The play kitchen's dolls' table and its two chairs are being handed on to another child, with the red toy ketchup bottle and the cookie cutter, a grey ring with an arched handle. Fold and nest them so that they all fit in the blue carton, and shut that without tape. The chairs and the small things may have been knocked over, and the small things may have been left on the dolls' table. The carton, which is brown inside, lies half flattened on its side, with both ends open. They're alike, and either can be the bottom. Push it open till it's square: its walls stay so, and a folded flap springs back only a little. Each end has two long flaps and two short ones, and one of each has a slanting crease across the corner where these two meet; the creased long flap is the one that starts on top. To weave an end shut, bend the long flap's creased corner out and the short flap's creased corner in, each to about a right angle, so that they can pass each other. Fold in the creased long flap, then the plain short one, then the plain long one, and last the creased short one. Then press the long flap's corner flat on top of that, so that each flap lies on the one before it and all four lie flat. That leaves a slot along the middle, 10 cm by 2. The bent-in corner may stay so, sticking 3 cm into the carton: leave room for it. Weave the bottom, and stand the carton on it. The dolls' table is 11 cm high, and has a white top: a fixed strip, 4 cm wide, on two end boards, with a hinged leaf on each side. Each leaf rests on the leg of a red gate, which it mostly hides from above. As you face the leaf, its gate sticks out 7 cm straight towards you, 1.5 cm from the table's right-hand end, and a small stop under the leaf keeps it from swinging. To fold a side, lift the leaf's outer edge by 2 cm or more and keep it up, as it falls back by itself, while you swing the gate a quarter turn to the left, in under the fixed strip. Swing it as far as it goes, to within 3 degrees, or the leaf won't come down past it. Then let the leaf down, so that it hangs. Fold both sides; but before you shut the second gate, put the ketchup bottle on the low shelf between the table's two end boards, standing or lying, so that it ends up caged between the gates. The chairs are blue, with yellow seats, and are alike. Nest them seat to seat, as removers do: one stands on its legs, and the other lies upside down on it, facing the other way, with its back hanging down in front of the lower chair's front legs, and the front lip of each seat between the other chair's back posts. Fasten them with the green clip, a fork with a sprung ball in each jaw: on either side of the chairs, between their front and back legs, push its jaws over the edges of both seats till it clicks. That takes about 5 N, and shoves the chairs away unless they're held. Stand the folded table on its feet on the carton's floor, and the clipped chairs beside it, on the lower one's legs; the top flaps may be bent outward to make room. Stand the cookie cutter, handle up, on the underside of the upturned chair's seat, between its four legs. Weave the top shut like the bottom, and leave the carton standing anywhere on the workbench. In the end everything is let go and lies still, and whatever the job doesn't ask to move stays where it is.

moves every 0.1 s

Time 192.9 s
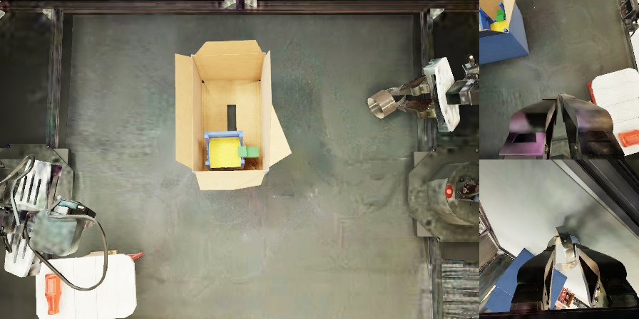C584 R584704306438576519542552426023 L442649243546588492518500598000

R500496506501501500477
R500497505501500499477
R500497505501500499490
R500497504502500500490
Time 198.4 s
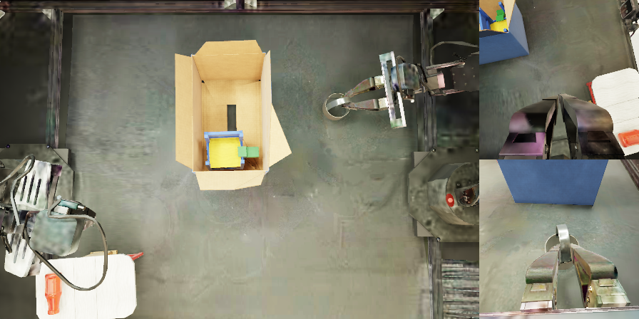C584 R553697301410542488486496599010 L442649243546588492518500598000

R499500497
R499500497
R499500498
hold
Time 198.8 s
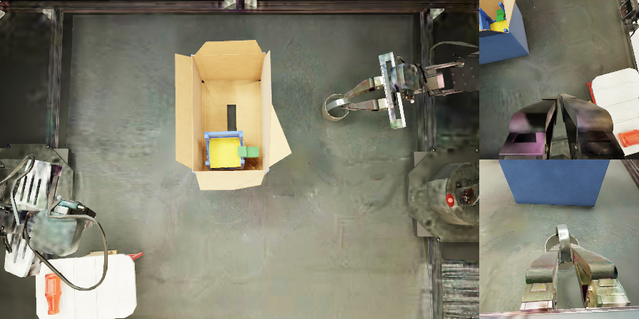C584 R553697301410541488485497599010 L442649243546588492518500598000

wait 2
R500503499
R500506499
R501508498498500500491
R501509498
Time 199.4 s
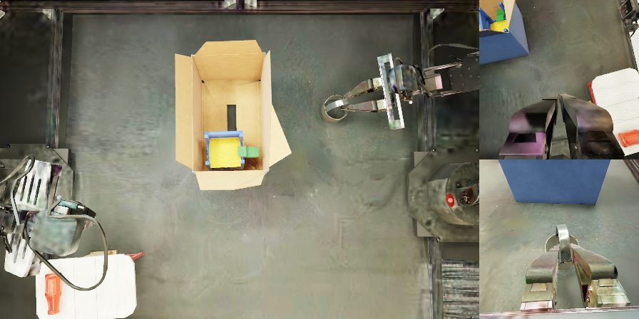C584 R553699301410541487485498599010 L442649243546588492518500598000

R501508499
R501504500
hold
hold
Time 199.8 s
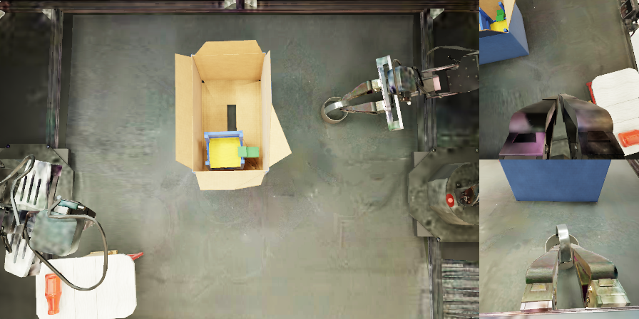C584 R553700300410541487485498599010 L442649243546588492518500598000

hold
R501501501500501500525
R501501501500501500525
R501500500500501500518
hold
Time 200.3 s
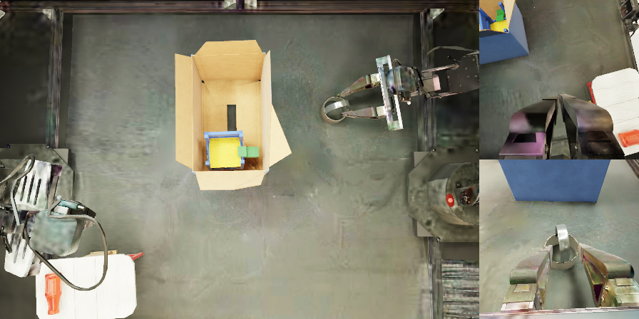C584 R553700300409541487485498599033 L442649243546588492518500598000

hold
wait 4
R506495501501499494500
R511490502502498487500
R509489502503498482500
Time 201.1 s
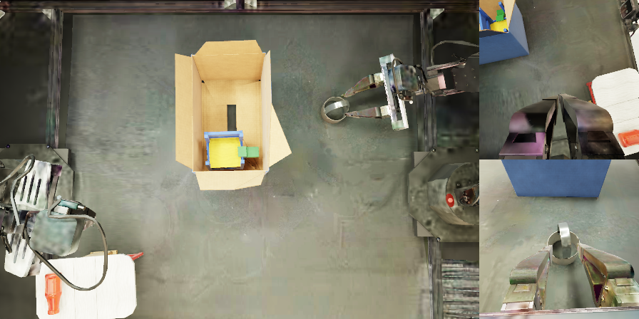C584 R555699300414549487485500599033 L442649243546588492518500598000

R503490502505497480500
R497490503506495479500
R495490503506494478500
R496489504506495478500
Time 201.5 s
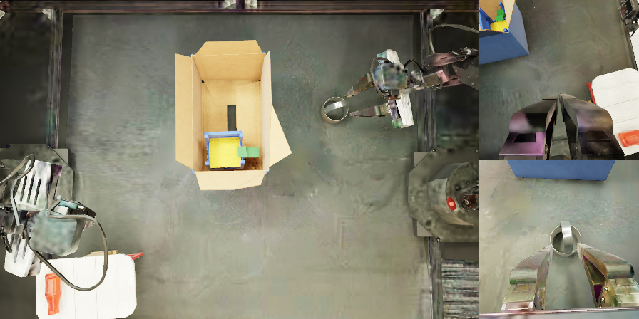C584 R556696299431571486482502598033 L442649243546588492518500598000

R496489506507495479500
R495488506507494479500
R494488506507494479500
R494487507507494479500
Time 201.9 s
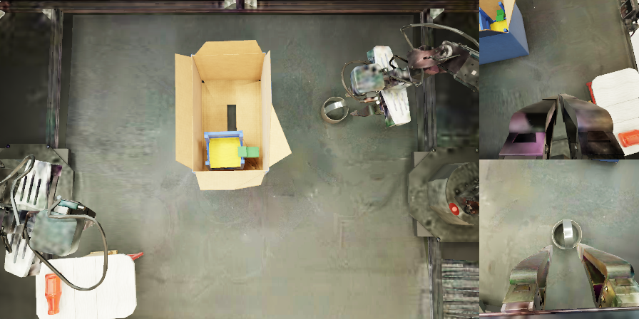C584 R556694299454588487478503598033 L442649243546588492518500598000

R494487507507494479500
R494489507506495487500
R494492507505497495500
R495494507503499499500
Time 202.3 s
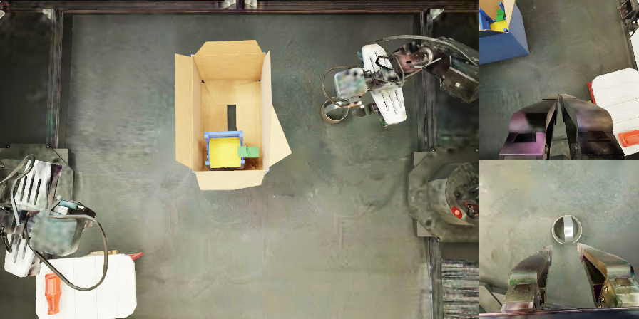C584 R556692299469594489474503597033 L442649243546588492518500598000

R495494507
R494494507
R493495507503500502500
R495497504
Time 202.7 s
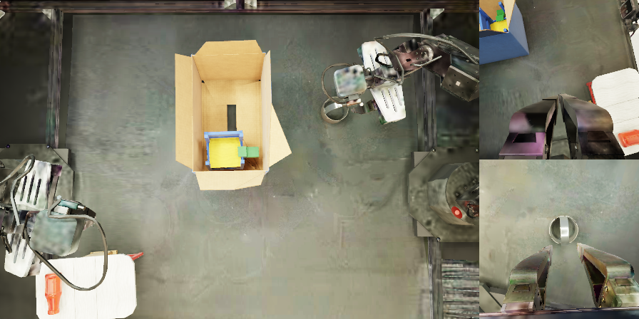C584 R556691300468594490474501597033 L442649243546588492518500598000

R496498502
R497498501
R498499501
hold
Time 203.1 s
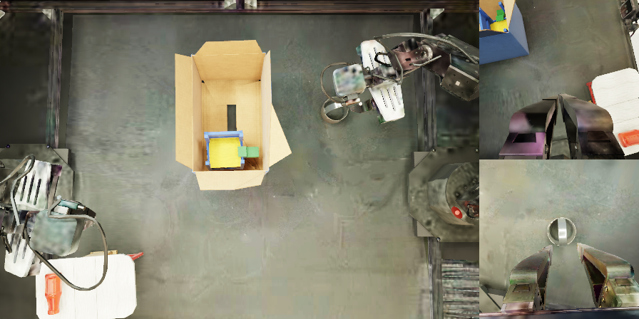C584 R555691301468594491474500597033 L442649243546588492518500598000

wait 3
R497508498
R494517497499500499500
R493521496
R496521495
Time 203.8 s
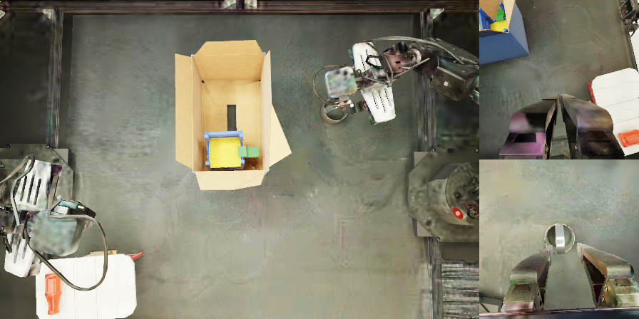C584 R552695301467594491474500597033 L442649243546588492518500598000

R500515495
R502509495
R504506495
R504505495
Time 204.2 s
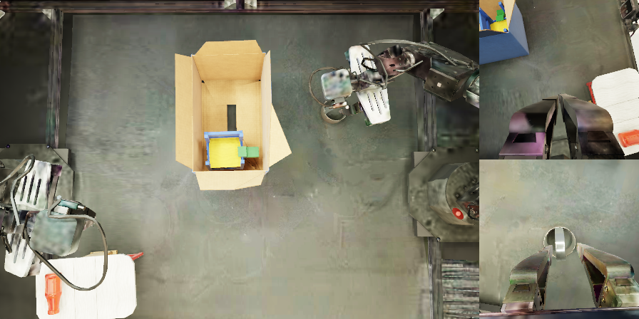C584 R551697301467594491475500597033 L442649243546588492518500598000

R505505495
R504504496
R503503497499499499467
R502502498499499500467
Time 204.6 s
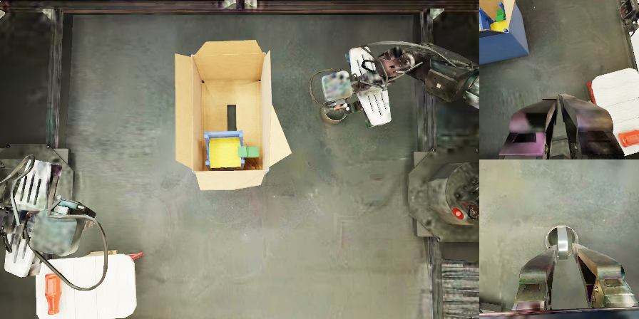C584 R552698300468594490474501597015 L442649243546588492518500598000

R501501498500499500481
R501500499500500500490
R501501500500500500490
R501501500500500500490
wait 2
R501483500
R500465500
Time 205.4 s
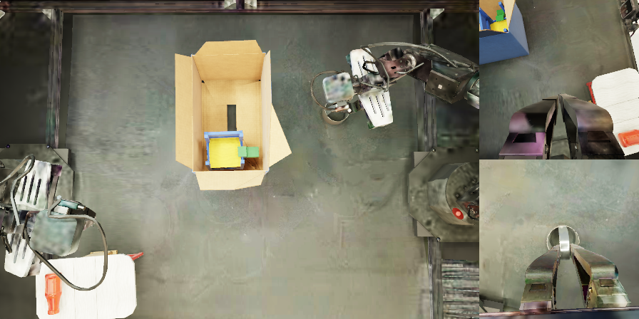C584 R553696299469594489473503596011 L442649243546588492518500598000

R493446500501497500490
R485434502502495502490
R481430499502493502490
R479428497502492502490
